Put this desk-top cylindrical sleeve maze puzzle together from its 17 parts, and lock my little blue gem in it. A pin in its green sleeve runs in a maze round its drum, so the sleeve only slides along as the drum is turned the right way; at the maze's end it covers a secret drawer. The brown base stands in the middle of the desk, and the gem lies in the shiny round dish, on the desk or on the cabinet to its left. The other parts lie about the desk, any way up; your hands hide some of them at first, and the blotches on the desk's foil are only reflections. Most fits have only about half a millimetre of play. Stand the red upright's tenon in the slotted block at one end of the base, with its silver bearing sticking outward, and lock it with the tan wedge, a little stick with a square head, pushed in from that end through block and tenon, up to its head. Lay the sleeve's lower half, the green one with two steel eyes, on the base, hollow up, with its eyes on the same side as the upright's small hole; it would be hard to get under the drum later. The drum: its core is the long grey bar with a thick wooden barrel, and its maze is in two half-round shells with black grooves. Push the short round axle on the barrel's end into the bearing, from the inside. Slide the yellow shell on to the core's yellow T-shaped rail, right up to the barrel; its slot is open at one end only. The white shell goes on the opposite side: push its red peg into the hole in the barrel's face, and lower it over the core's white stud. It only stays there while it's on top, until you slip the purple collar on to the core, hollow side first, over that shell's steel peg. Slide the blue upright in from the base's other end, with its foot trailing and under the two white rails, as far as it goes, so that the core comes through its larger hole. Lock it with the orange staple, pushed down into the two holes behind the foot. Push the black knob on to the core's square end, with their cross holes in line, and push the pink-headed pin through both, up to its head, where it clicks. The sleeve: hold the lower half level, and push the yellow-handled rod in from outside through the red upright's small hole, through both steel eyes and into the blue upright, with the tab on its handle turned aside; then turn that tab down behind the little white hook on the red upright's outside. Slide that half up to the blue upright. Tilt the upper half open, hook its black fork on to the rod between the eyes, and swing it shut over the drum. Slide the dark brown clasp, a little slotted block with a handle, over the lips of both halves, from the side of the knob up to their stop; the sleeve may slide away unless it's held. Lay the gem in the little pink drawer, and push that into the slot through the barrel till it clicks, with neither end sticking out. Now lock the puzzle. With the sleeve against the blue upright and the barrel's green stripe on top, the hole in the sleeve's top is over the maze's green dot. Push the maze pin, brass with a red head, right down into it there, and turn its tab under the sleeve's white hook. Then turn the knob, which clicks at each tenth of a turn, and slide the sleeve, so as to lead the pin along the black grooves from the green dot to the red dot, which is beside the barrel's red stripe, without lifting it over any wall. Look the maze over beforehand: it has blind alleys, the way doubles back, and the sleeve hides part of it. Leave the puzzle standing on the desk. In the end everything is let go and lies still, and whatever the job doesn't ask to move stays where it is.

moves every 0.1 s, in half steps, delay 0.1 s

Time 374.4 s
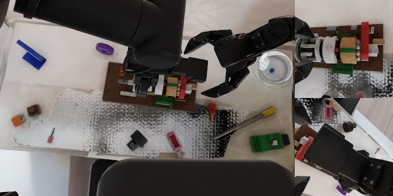C578 R523677303440579487462486591100e599560272 L494697303489599504488502401048e448579297

L502508498e496522502
L502510500e496524502
L504506498
hold
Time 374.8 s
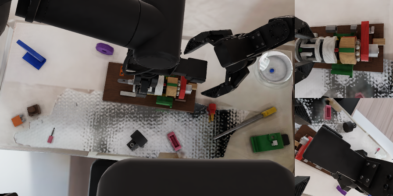C578 R523677303440579487462486591100e599560272 L494698303489599503488502401048e447581297

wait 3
L502502500
L504504500
L510502501
L514500499
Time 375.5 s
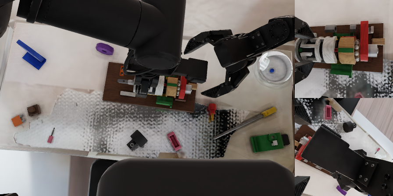C578 R523677303440579487462486591100e599560272 L494698303489599503489502401048e447582297

L512500499
L508500501
L504500500
L504500500
